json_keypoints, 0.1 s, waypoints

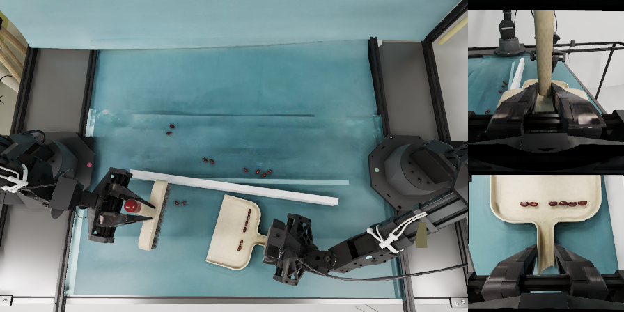R -184 -100 22, 14 49 -86, 96 -27 0, 25. L -120 178 163, -18 -98 4, -98 18 1, 18. Camera -162 14 795, 25 -2 -97, 1 -100 3
{"right": {"points": [-200.8, -159.2, 125.6, -206.1, -94.0, 22.4, -162.5, -106.0, 22.5]}, "left": {"points": [-98.3, 295.7, 158.3, -138.5, 181.1, 162.9, -100.8, 174.3, 162.5]}}

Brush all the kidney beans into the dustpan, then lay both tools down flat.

{"right": {"points": [-202.6, -152.9, 123.1, -197.8, -89.6, 20.8, -178.5, -94.7, 20.5]}, "left": {"points": [-97.1, 305.8, 135.7, -128.6, 189.6, 135.5, -108.9, 185.9, 135.6]}}
